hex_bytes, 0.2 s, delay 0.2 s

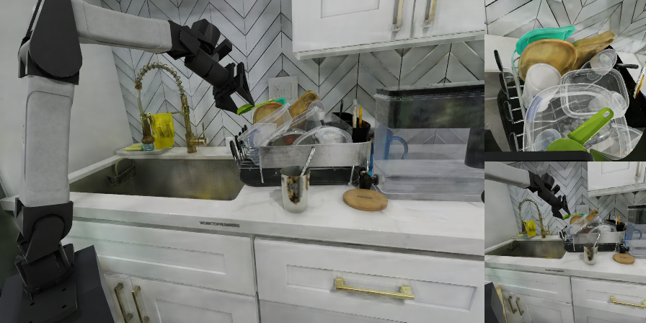R -1 69 699, 64 58 51, 77 -43 -47, 53. Camera 543, -3 32 95, 100 8 0

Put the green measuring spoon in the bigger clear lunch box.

7B67D187F8097F97F35F0
